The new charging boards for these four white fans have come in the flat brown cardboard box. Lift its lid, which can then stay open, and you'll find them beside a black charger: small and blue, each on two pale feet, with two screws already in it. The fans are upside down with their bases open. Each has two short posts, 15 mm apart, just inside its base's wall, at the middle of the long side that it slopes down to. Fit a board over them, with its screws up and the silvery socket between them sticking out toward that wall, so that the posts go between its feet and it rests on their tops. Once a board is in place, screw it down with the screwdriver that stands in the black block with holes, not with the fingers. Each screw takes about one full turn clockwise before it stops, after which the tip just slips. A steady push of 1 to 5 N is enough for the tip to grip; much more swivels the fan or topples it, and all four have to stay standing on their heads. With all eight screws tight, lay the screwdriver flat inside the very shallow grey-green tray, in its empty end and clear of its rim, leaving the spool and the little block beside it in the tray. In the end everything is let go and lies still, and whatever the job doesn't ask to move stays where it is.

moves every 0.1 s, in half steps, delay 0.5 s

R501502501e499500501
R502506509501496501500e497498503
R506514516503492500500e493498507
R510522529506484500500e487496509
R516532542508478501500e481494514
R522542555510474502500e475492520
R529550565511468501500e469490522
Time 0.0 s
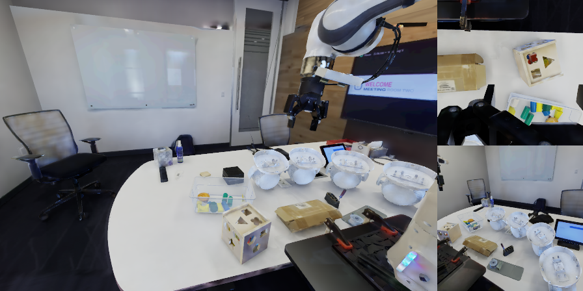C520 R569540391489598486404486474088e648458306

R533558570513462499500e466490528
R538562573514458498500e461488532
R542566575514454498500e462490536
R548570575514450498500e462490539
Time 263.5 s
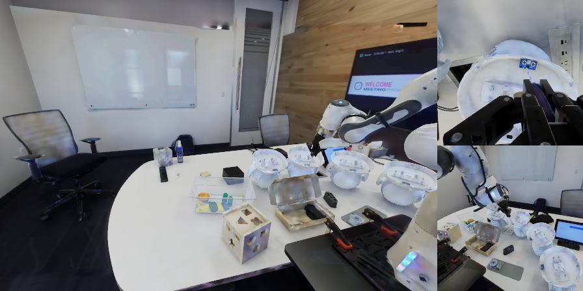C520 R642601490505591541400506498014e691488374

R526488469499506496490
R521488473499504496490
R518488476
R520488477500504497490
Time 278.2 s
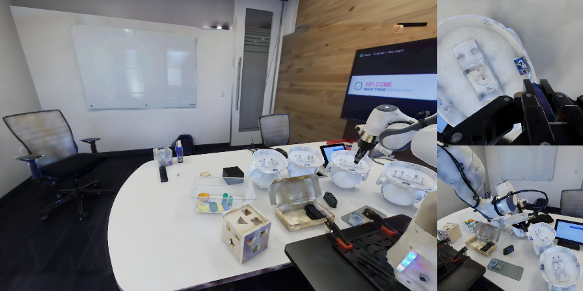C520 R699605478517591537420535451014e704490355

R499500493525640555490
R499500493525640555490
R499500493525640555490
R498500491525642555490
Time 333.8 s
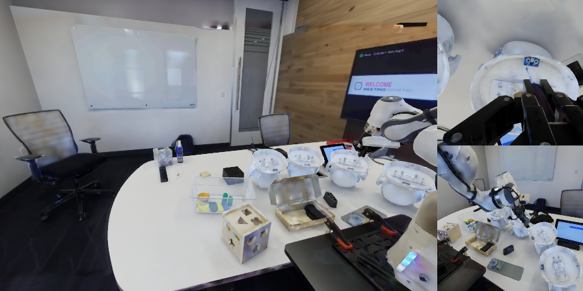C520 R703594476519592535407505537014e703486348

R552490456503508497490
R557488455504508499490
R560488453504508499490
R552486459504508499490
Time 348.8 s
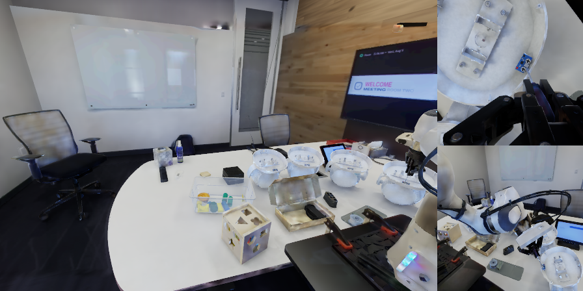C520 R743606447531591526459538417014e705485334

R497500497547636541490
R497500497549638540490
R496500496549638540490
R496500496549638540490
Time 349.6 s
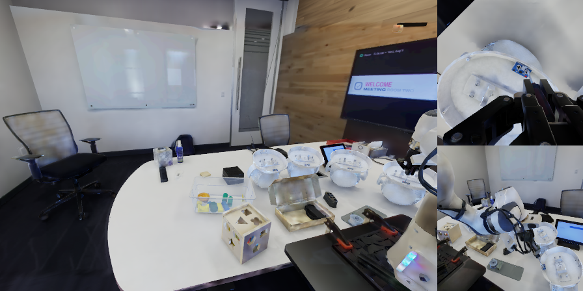C520 R743606447531592526418512556014e705485334

R496500496550642541490
R496500496550642541490
R498500494550644541490
R498500494535604530490
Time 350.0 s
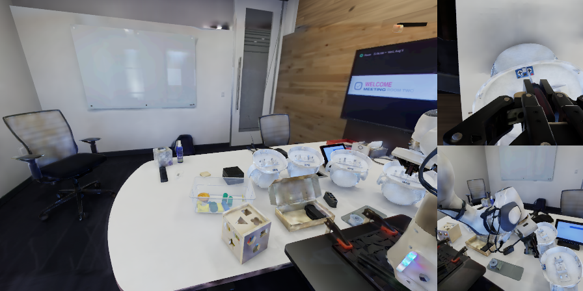C520 R743606448531592526465485593014e705485334

R496500493522564518490
R488478487511530509490
R481454479504514504490
R481458485500500500490
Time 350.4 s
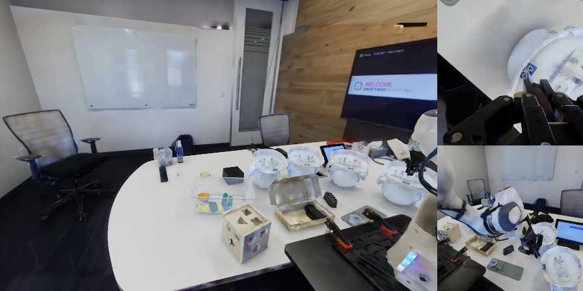C520 R743606448531591527536463586014e705486335

R482470486496488496490
R482488489492478494490
R482500489492478497490
R482500489480442486490
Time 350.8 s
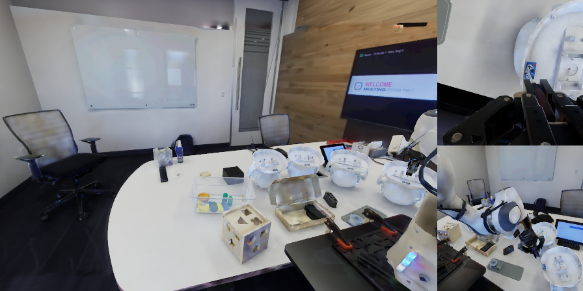C520 R743605448531591527566459564014e704485335

R482500489466406474490
R482500489457378466490
R485500489453364462490
R485500489453364462490
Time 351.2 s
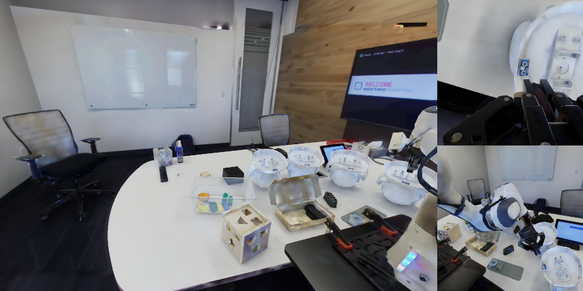C520 R743602448532591527562458566014e703483334

R485500489465396472490
R485500489464394471490
R487500488459384469490
R488498489454368463490
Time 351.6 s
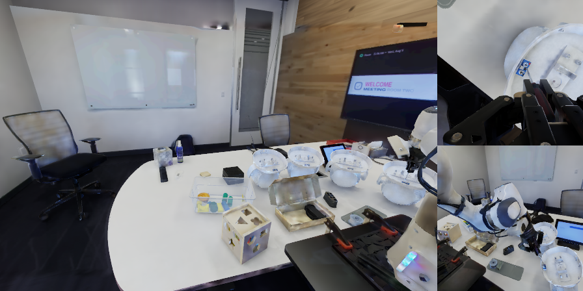C520 R743602449532591527514468594014e703483334

R488498489454364463490
R488498489465398472490
R488498489465394472490
R488498489476426482490
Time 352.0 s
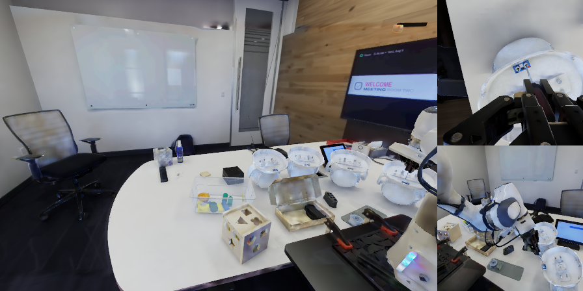C520 R743602448532591527456489589014e703483334

R488498489482450489490
R489498491492474497490
R489498491496486498490
R489498491499492501490
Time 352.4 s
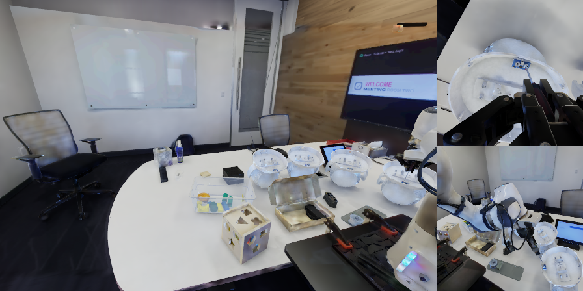C520 R743602448532591526418513555014e703483334

R489498491499494501490
R489498491
R489498491
R492500494
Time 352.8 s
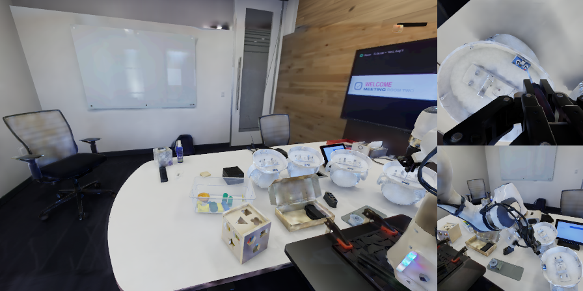C520 R743602448532591526408523533014e703483334

R495500497
hold
hold
hold
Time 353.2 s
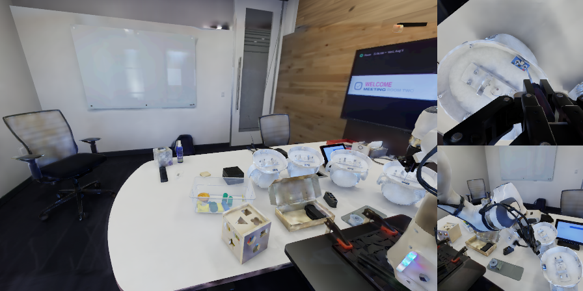C520 R742602448531591527407523530014e703483333

hold
hold
R506502500e501502501
R517508498e508510501
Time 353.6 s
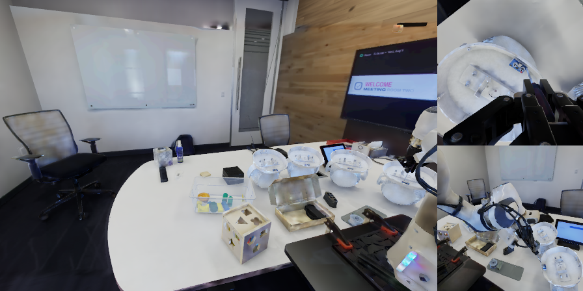C520 R741602447531591527407522530014e703483333

R521512497e510514499
R521512497e511514501
R518510500
R514508504
R512506505
R511506504
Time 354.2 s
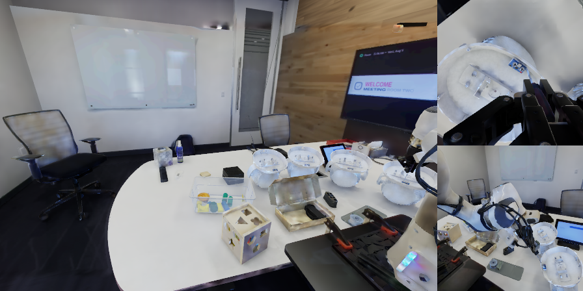C520 R741602447531591527407522530014e703483332

R511506504
R510506505
R507504505
R502502506
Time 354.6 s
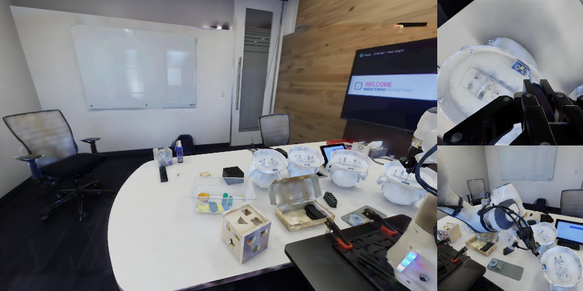C520 R742603446530592526407522530014e703484332

R501502504
R501500504
hold
hold
